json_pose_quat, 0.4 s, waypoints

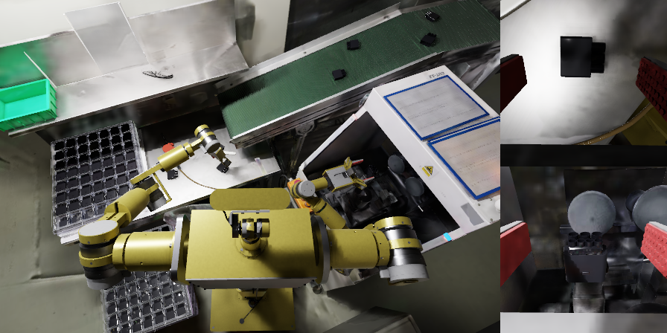R 399 -517 282, 34 -93 -13, -94 -33 -3, 82. L 554 152 96, 15 -12 -98, -62 -79 0, 82. Camera -146 -1 1341, 47 0 -88, -1 -100 -1
{"right": {"position": [0.399, -0.517, 0.282], "rotation": [0.373, 0.608, -0.440, 0.546], "gripper": 0.082}, "left": {"position": [0.554, 0.152, 0.096], "rotation": [0.031, 0.941, -0.326, 0.088], "gripper": 0.082}}

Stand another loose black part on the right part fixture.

{"right": {"rotation": [0.373, 0.603, -0.441, 0.551], "gripper": 0.083}, "left": {"position": [0.557, 0.150, 0.019], "rotation": [0.031, 0.940, -0.328, 0.086], "gripper": 0.083}}
